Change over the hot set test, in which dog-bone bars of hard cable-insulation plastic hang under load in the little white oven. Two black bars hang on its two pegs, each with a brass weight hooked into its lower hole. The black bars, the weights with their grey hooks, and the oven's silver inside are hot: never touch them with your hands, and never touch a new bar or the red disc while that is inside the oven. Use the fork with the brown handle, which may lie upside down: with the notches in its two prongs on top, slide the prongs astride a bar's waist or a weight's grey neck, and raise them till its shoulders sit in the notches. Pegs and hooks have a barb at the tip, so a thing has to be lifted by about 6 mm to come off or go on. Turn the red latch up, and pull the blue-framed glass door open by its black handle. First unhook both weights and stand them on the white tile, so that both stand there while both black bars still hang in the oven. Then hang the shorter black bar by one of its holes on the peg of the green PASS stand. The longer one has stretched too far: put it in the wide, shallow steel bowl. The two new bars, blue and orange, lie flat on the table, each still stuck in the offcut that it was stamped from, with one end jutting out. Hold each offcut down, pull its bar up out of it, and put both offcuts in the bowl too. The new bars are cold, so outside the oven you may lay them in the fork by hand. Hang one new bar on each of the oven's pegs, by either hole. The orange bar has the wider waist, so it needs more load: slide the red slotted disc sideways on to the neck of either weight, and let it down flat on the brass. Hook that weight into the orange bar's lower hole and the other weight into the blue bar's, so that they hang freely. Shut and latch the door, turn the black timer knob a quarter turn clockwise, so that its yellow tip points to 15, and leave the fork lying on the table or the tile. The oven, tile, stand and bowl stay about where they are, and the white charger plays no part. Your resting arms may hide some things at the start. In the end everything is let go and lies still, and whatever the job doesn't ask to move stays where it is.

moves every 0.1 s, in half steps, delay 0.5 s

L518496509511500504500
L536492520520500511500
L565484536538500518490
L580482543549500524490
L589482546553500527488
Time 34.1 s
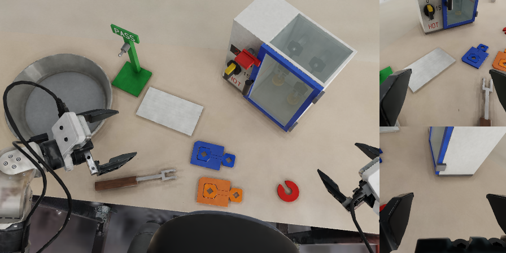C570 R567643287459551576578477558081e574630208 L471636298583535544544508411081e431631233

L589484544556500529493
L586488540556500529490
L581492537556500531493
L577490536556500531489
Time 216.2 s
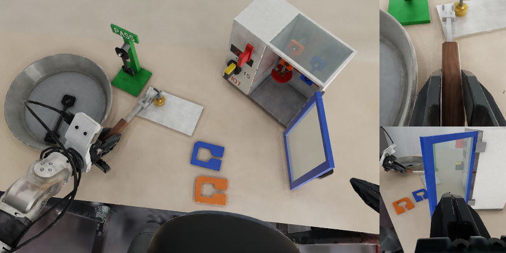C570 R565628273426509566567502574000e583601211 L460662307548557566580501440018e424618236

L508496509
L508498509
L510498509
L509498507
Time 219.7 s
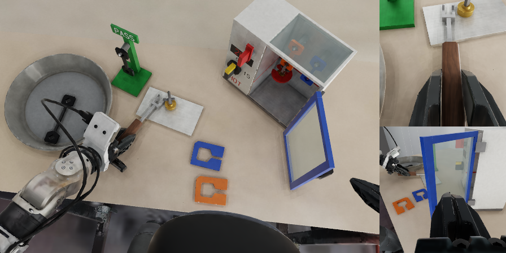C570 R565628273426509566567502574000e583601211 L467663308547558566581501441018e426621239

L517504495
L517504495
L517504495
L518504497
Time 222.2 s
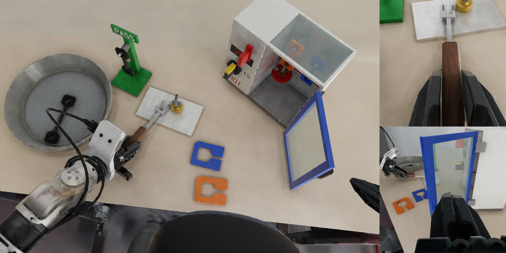C570 R565628273426509566567502574000e583601211 L470664302547559566582499443018e425621235

L524504476500488502490
L521504480500490502490
L516506485
L513506494498496500490
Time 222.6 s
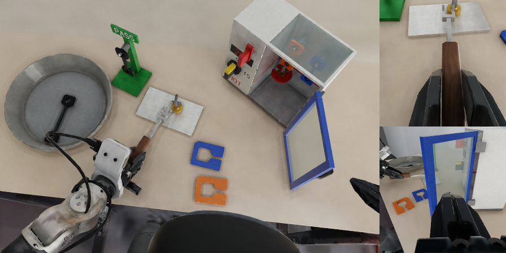C570 R565628273426509566567502574000e583601211 L473661296540554574588501452018e426623229

L512504500498496500490e503510518
L514504502498496500490e504512524
L516508499496496501490
L512508498
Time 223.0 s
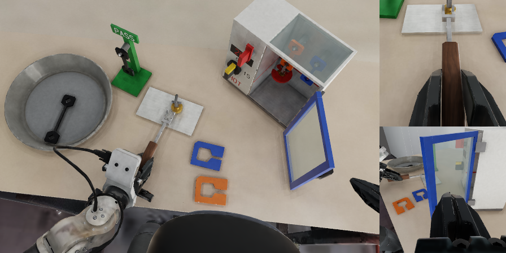C570 R565628273426509566567502574000e583601211 L477660293535553578591501458018e429627227

L505510493
L500510490
L501506492
L503506491
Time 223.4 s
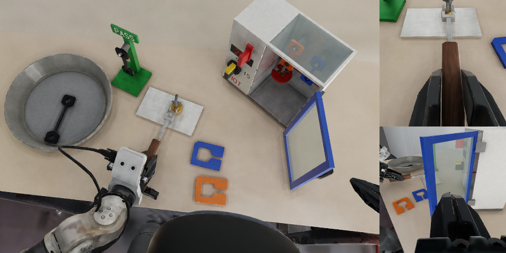C570 R565628273426509566567502574000e583601211 L479660295532551580592503462018e430629230

L503506491
L503506493
L501502496
hold
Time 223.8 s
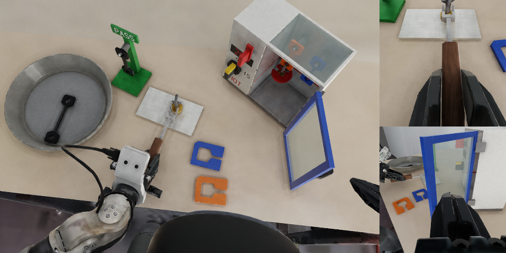C570 R565628273426509566567502574000e583601211 L480660295531552580593503463018e431631231

hold
hold
hold
L501500504
L503500508500498500490
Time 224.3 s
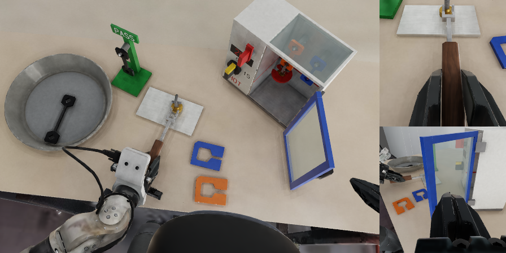C570 R565628273426509566567502574000e583601211 L480661294531553579593502463018e431631231

L504502511
L504506511
L501506506
L501504504
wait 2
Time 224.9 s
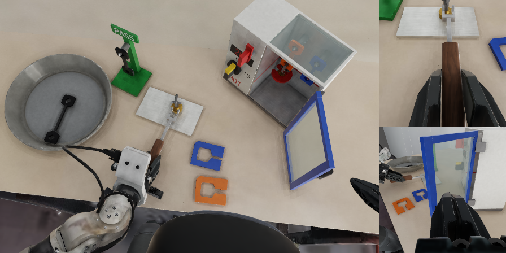C570 R565628273426509566567502574000e583601211 L481660295531552579593502463018e431631232

hold
hold
L499502504498498500490
L499502506
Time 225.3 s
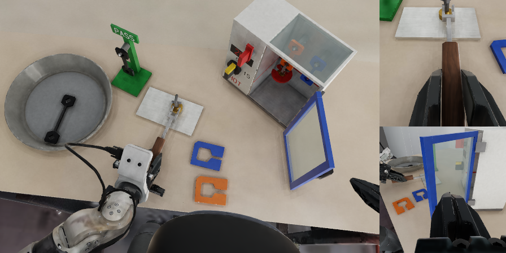C570 R565628273426509566567502574000e583601211 L481661296530553579593502463018e432632233

L501502508
L502500510
L504500511
L504502511
L504502511
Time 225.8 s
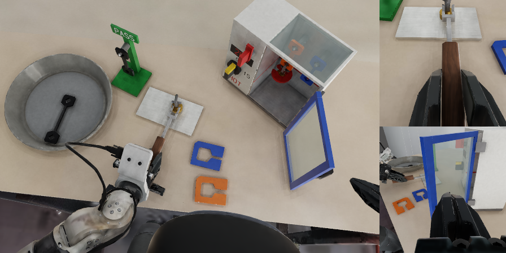C570 R565628273426509566567502574000e583601211 L481661296530553579593502463018e432632233

L504502510500498500490
L503502506
Le497496509
Le495494509
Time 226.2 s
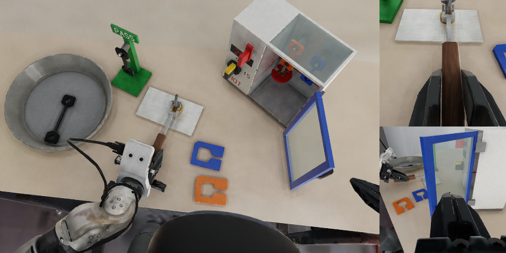C570 R565628273426509566567502574000e583601211 L482661298530553579593502464018e433633235

hold
hold
L498498502
L498498502
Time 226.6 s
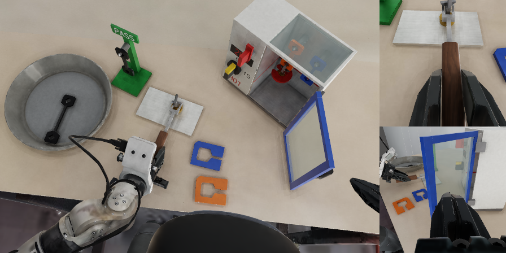C570 R565628273426509566567502574000e583601211 L482661299529554579593501464018e433634237

hold
hold
hold
L500490502
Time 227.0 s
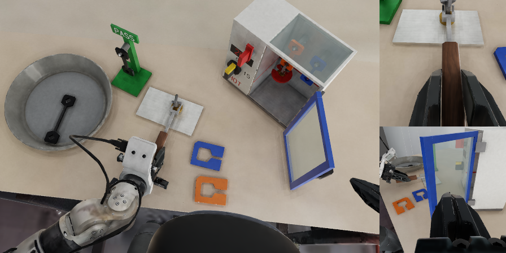C570 R565628273426509566567502574000e583601211 L482662299529554579593502464018e433634237

L500480502
L502470500
L502468498
L506470499
L511470502500504500490
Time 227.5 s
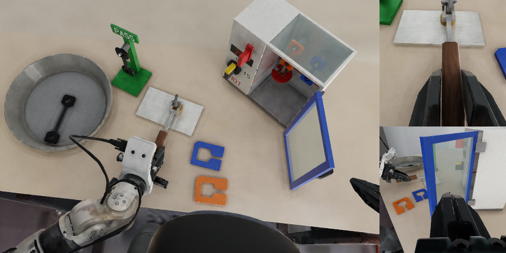C570 R565628273426509566567502574000e583601211 L482661299529554579594502465018e433633238

L532482509500512500490
L549494512500520500490
L575508514498530500490
L591516513496536503490
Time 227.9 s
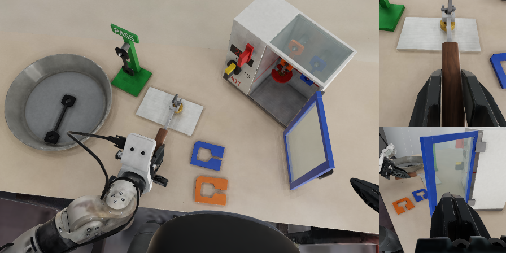C570 R565628273426509566567502574000e583601211 L482657299529554579594502465018e432633240

L599512508496538503490
L594512502495536505490
L588498493497532505490
L586488483496528503490
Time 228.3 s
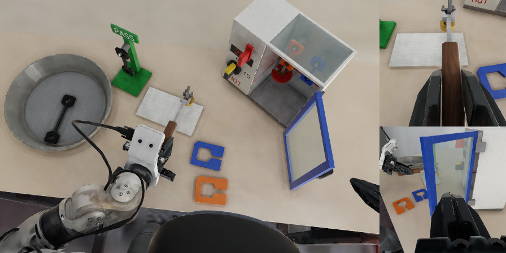C570 R565628273426509566567502574000e583601211 L489653302535552578591502458018e435633247

L585468477496524503490
L584454480498520502490
L575456487498520502490
L564468495497516505490
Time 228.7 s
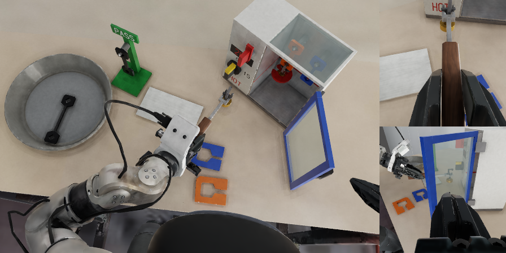C570 R565628273426509566567502574000e583601211 L506653304551552568579502439018e444636259

L550484510497506505490
L545492515498498502490
L535500516498492502490
L530498521502488500490
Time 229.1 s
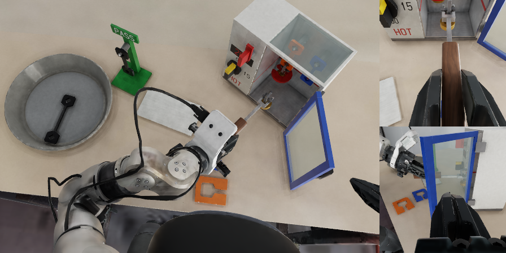C570 R565628273426509566567502574000e583601211 L522646302561552560569501428018e455635269

L517494517504492499490
L508492511504496499490
L505490505
L505490505
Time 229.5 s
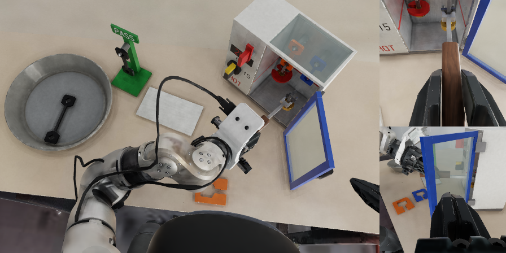C570 R565628273426509566567502574000e583601211 L531643302562555556566501425018e464632274

L505490505
L505490503
L503492504
L502494502
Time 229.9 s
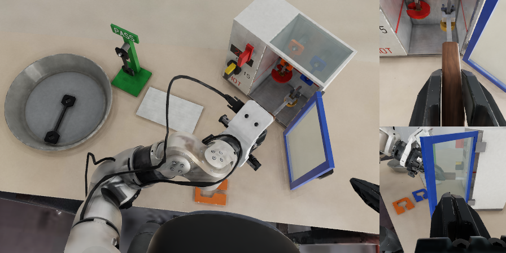C570 R565628273426509566567502574000e583601211 L533644304560555558569501428018e468632274

L502496502
hold
hold
hold
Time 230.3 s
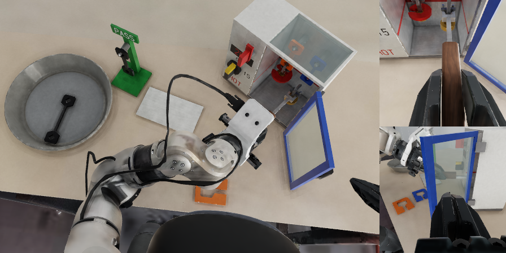C570 R565628273426509566567502574000e583601211 L534644305560554559569501428018e468632275

hold
L505500503500498500490
L511502504
L509502505
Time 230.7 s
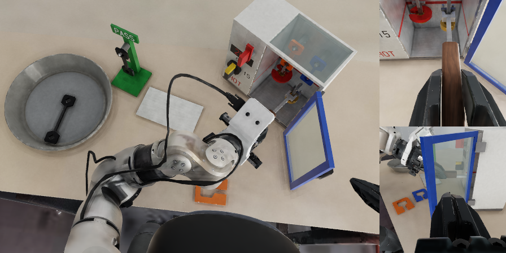C570 R565628273426509566567502574000e583601211 L534643305560554559569502428018e468632275

L509504507500496502490
L511504506
L509504505
L503504504
hold
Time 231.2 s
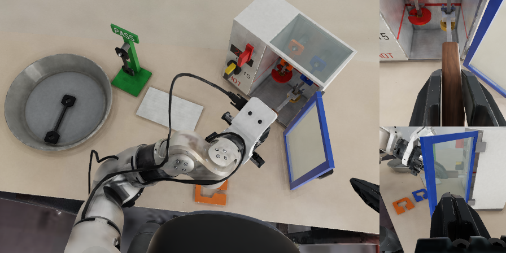C570 R565628273426509566567502574000e583601211 L535643305560554560570501429018e469632275

hold
hold
hold
L504502499500498500490
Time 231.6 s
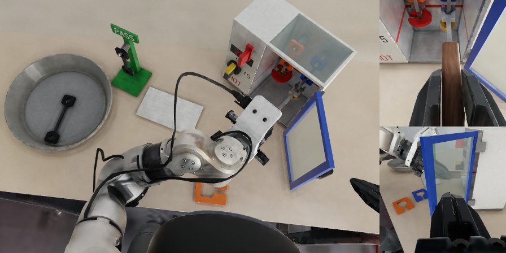C570 R565628273426509566567502574000e583601211 L536643306558554561571502430018e471631275

L506500501
L509500505
L508500509500496500490
L510502509
L512502508500496500490
L510502509
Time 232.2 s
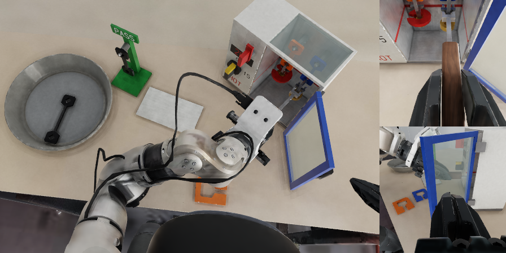C570 R565628273426509566567502574000e583601211 L537643306558554561571502430018e471631275

L512500508
L505500505
hold
hold
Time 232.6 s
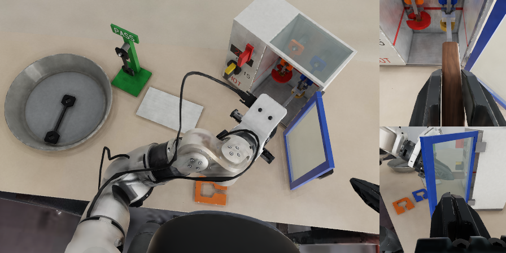C570 R565628273426509566567502574000e583601211 L538643307557554562573502431018e473631275

hold
L500508500
L498514500
L498516502
